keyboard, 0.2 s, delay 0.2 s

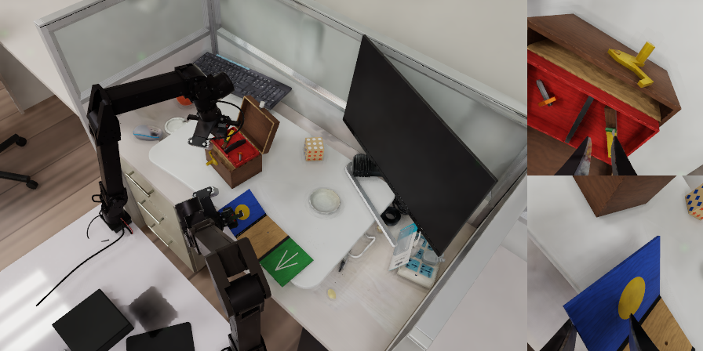R -102 1015 625, 33 64 69, 87 -48 2, 41. L -126 933 862, 22 97 4, -91 19 37, 19. Camera 1063, 0 79 61, 100 0 0

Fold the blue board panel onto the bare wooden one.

R> d11 r10 s16 i5 e11 j12 L> x1
